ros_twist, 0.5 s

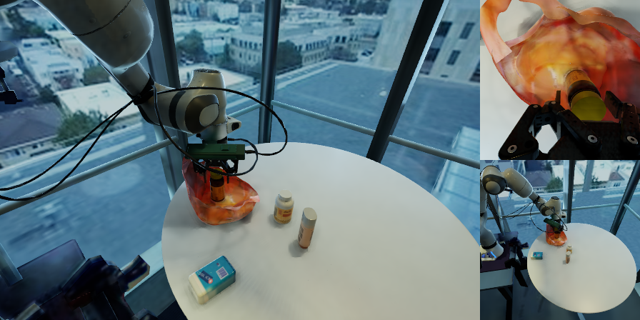R 579 72 72, 0 1 -100, -64 77 1, 70. Camera 173 -380 546, 63 55 -55, 66 -75 0

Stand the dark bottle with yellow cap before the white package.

twist: {linear: {x: 0.000, y: 0.000, z: 0.001}, angular: {x: -0.01, y: 0.00, z: 0.01}}
gripper: {position: 0.016}
